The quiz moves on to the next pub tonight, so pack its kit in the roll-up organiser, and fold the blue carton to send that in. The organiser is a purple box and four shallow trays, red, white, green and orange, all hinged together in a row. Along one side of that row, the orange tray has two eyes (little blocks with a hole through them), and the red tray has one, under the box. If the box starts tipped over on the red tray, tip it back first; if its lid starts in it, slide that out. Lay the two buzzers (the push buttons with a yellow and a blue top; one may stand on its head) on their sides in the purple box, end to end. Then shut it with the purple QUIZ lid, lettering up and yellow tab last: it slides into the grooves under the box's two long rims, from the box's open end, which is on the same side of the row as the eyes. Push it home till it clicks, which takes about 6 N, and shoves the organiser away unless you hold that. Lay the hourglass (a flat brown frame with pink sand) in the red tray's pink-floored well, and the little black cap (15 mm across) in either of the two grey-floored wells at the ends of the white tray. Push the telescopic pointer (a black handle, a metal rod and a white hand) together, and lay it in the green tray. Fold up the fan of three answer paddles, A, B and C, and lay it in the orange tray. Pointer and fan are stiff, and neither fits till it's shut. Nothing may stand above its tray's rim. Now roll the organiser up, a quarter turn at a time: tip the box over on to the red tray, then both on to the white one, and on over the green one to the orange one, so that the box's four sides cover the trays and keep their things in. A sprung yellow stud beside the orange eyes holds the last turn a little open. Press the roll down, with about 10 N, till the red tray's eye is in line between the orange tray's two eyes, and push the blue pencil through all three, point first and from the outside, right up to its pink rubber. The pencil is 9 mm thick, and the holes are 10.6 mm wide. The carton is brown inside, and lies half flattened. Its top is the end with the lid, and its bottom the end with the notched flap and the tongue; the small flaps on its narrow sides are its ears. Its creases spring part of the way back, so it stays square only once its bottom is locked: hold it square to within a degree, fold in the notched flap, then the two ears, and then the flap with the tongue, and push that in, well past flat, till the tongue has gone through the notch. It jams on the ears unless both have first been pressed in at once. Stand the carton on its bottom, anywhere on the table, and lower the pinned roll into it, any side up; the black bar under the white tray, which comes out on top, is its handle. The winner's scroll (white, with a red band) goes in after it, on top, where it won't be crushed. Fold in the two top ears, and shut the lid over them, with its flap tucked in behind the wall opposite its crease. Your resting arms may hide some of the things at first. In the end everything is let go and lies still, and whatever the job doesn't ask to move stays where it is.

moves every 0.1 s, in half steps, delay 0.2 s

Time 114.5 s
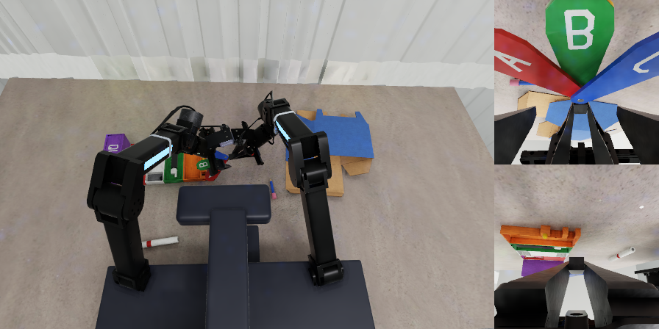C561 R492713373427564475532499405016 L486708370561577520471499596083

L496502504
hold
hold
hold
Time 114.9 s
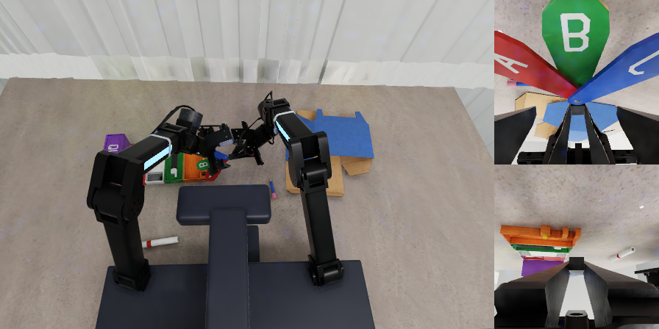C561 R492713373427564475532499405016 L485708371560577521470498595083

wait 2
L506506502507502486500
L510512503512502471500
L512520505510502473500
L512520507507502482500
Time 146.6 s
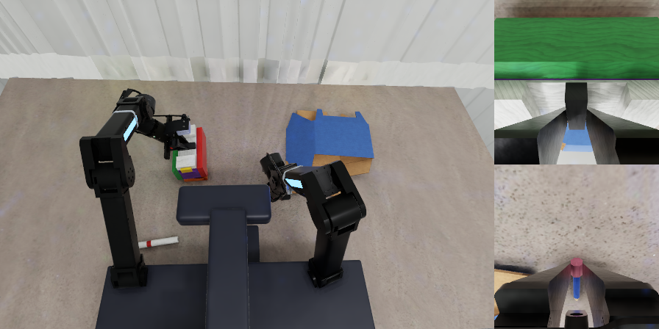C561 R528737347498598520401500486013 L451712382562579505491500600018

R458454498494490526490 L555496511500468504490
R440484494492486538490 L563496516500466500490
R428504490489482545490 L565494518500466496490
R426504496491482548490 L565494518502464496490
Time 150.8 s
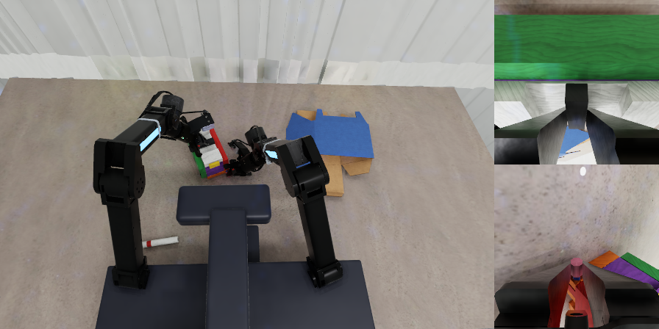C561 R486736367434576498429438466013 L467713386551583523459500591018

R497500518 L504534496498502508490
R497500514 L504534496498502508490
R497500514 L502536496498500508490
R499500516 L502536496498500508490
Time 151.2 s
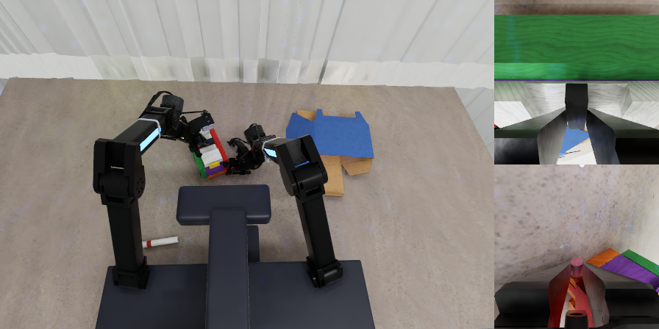C561 R486736368435576497429437468013 L467713386551583523459500591018

R499500516506502498490 L504534496498500508490
R499500516506502498490 L504534496498502508490
R499500516506502498490 L504534496498502508490
R499500516506502498490 L504534496498502508490
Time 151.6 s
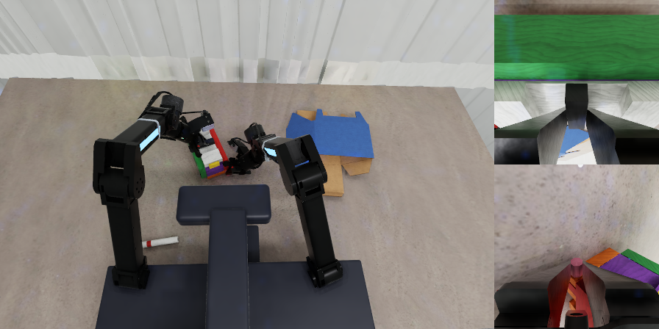C561 R486736368435575495429437468014 L467713386552583523459500591018

R499500516506502498490 L504534496498502508490
R499500516506502498490 L504534496498502508490
R499500516506502498490 L504534496498502508490
R499500516506502498490 L504534496498500508490
R499500516506502500490 L504534496498500508490
R499500516508502500490 L504534496498502508490
R499500514506502498508 L504534496498502508490
R501500512508502498500 L504534496498502508490
R503500510506502498514 L504536496497500510490
R503500510506502498508 L504534496498502508490
R511494511504502496500 L504534496498502508490
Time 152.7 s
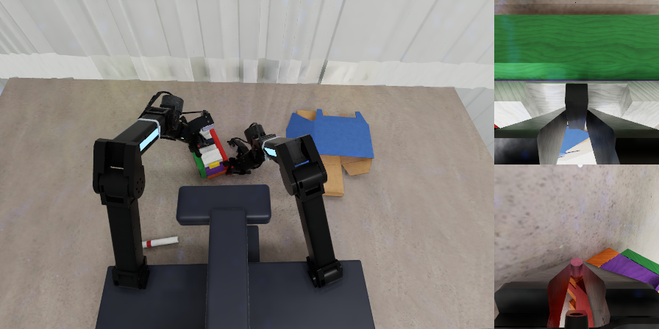C561 R485736368434575496430436468017 L467713386552583523459500591018

R519490511504502494500 L504534496498502508490
R536474502502502494500 L504534496498502508490
R548456495 L504534496498502508490
R568448476500502502500 L504534496498502508490
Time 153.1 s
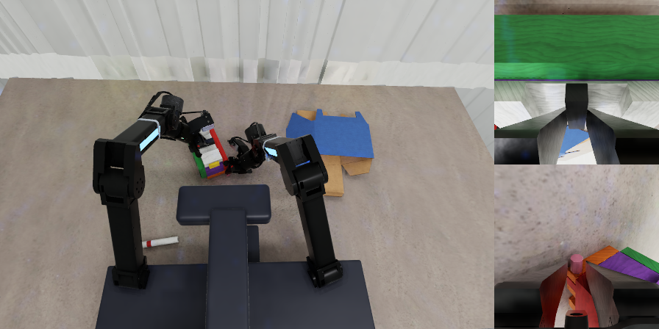C561 R487735369435576497429438467022 L467713386552583523459500591018

R580450463500504504500 L504534496497500510490
R596458474498506506500 L500518498497502510490
R602462496498508508500 L498500500498502508490
R608462506495510510500 L482484493498498508490
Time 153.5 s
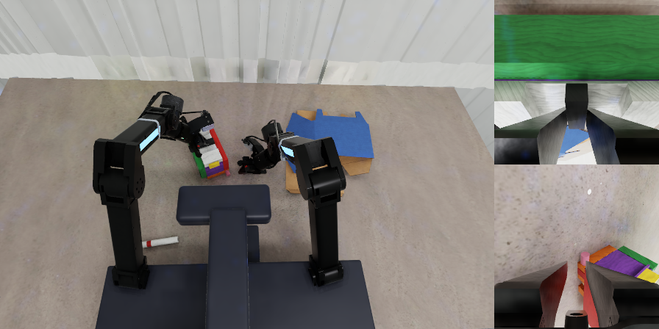C561 R501727365435576499428438470022 L467713386551583523459500591018

R608462502493510512500 L465470488498492506490
R604458504495508514500 L435462476498486506490
R604458506495508514500 L417456475502480502490
R604464506495508514500 L401460476506476500490
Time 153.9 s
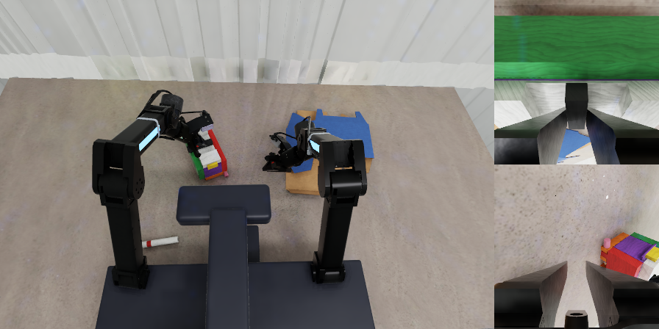C561 R525721366432573502428434478022 L462712383547586520456503590018

R604470502493510516500 L399464478510474497490
R604478504493510520500 L395470476512472497490
R604484508493512522500 L395474476512472497490
R598504510493512524500 L393472478514472497490
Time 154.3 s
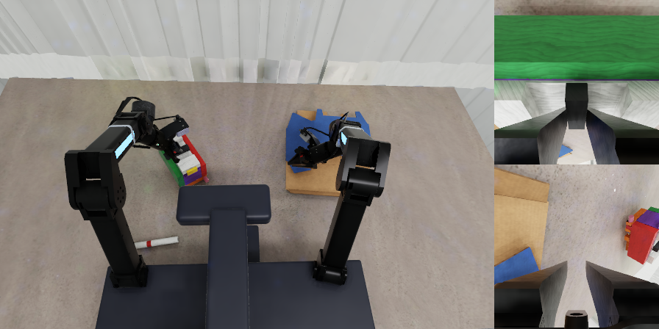C561 R543717369428569505431429484022 L444710375541588525442504581018

R589514511493512524500 L393472478514474497490
R554524507495508520500 L395474478514476499490
R524524501497506514500 L401476480514476499490
R500510502500502508500 L430488490514484499490
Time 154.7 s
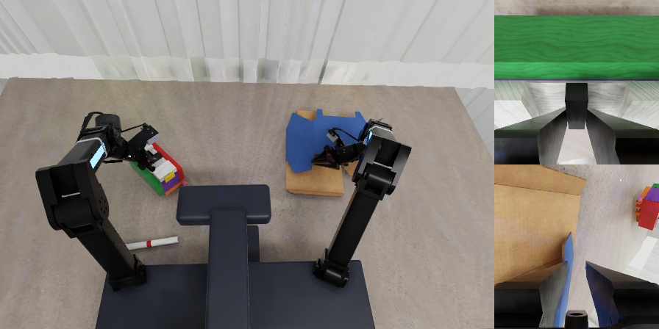C561 R565721372421560509439421494022 L420710366534588534425504566018

R496498504 L454498501514492499490
R498490504 L473508508514498499490
R498490502 L477512511514498497490
R498490502 L481510513512498501519
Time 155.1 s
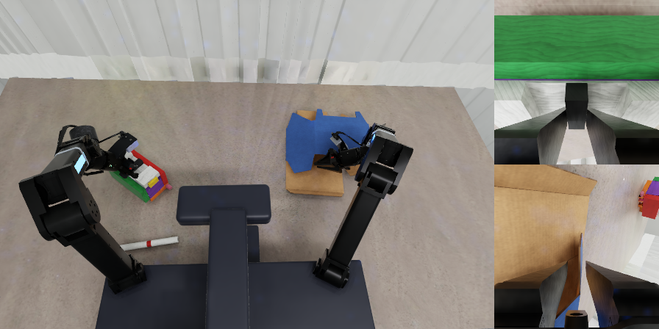C561 R565724371420559508440420494022 L409712362531587538419503559018

R496490502 L487506513508498504519
R496492502 L489502511506498506516
R498494500 L492498504
R500496500 L494498502
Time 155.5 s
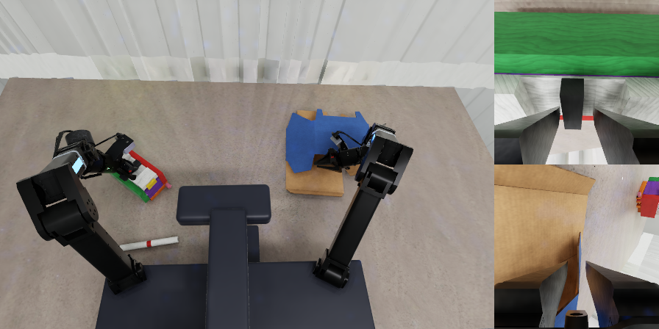C561 R564723372419558509442419494022 L408714363532585543418502558036

L494498502
L496498502
L491466483500504502500
L488436467500506500500
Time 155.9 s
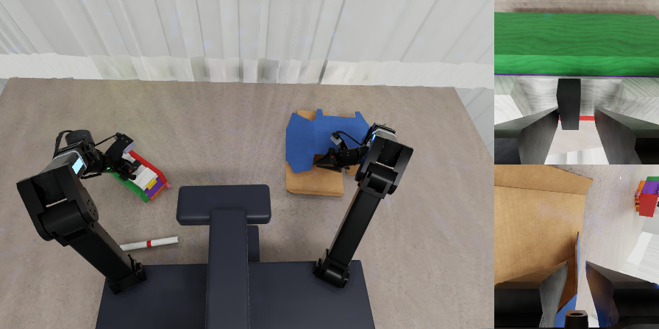C561 R564723372419557509442419495022 L407714363531585543418501558036

L532444472506524494500
L583476481511542489500
L621500489513556485505
L623500493515558485505
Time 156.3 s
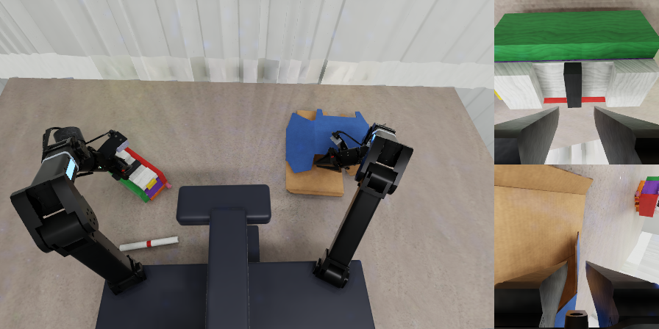C561 R564723372419557509442419495022 L409705359534584543423499563036

L622500495519560485506
L623502493519560485500
L621508493519560485505
L619508495521560483500
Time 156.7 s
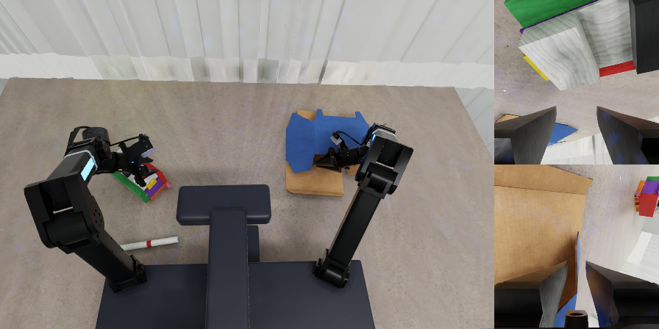C561 R564723372419557509442419495022 L431706358554577533450498586042

L617512495521562483506
L617510495521562483500
L617512495523564483505
L617514491523564483500
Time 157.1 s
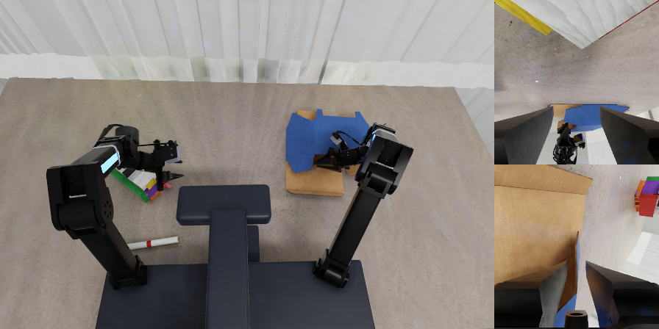C561 R564723372419557509442419495022 L453709357570569517485490598049

L615518489523564483500
L613518487521564483500
L571510490513540489500
L527502490504518494500
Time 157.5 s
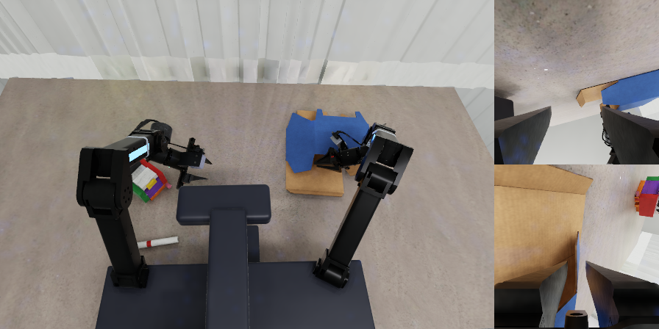C561 R564723372419557509442419495022 L477713357579561494528473592052

L500496496
L500498496
L502500494
L502500492
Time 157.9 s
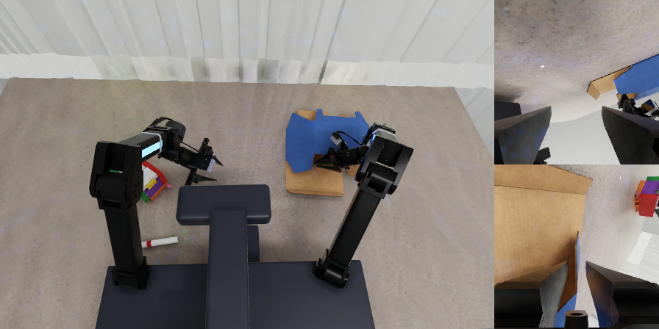C561 R564723372419557509442419495022 L480713357579560490535469589052

L502498494
L502498496
hold
hold
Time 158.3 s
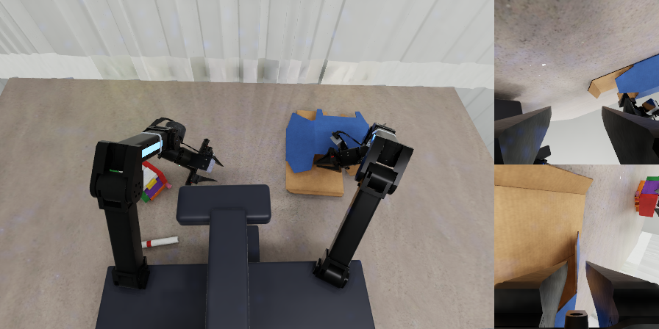C561 R564723372419557509442419495022 L480713356580559489535470589052

hold
R486510501
R472520502
R462528504
R462528506
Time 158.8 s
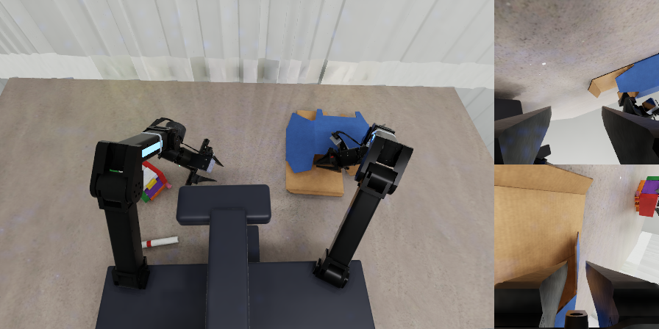C561 R563724372419557509442419494022 L481713356580559489535470589052

R480518507500502500479
R494508506500502500479
R502502502500502500490
R504506498
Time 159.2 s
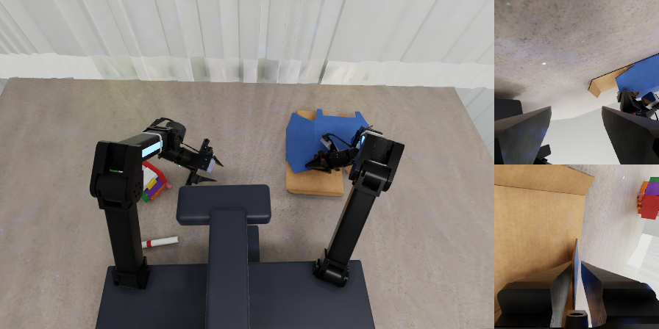C561 R557727372418557509443418494003 L481713356580559489535470589052

R504506500
R504506500
R482504507500514498498
R459504514500530498498
R447504521500538496498
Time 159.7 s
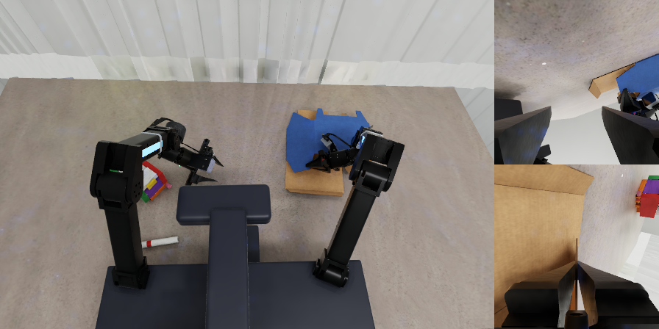C561 R556727372418556512443418496003 L481713356580559489535470589052

R442504529500540496498
R450504533500544498498
R454504537500546498498
R458504540500546496498
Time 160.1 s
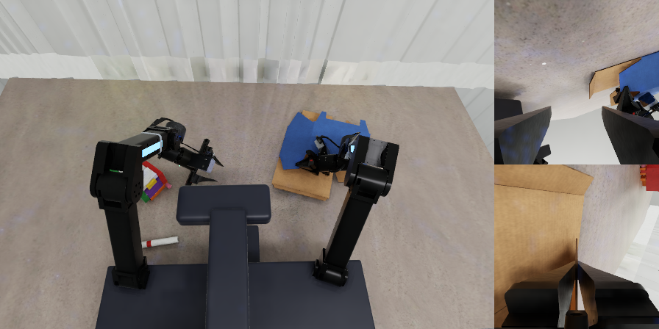C561 R546727374422556528443418508003 L481713356580559489535470589052

R459504542500546494498
R465504542500548494498
R469504542498548496498
R473504542498550496498
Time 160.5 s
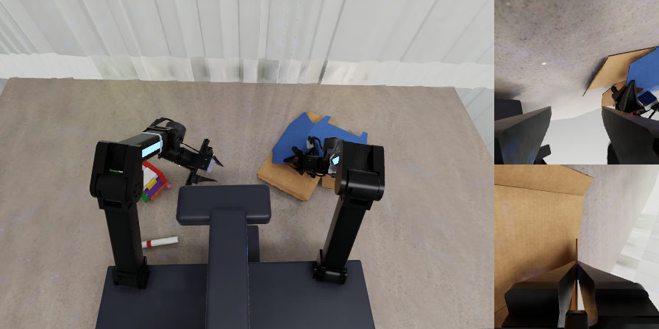C561 R536727379431556546447418522003 L481713356580559489535470589052

R473504542498552496498
R478504541500552496498
R482504539500552498498
R484504537500550498498
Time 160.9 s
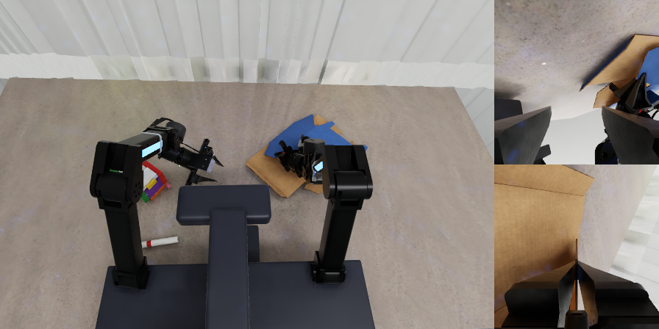C561 R527727386449557564455419537003 L481713356580559489535470589052

R486504537500548498498
R490504537500548498498
R492504536500548500498
R494504534500548500498
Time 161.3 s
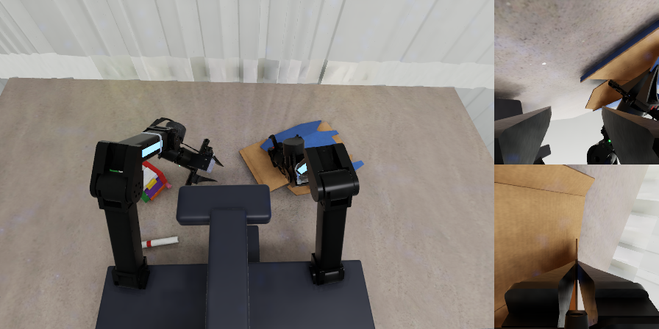C561 R523727392468558575466419548003 L481713356580559489535470589052

R494504532498548498498
R498504530498548498498
R500506528500548498498
R503506524500548498498
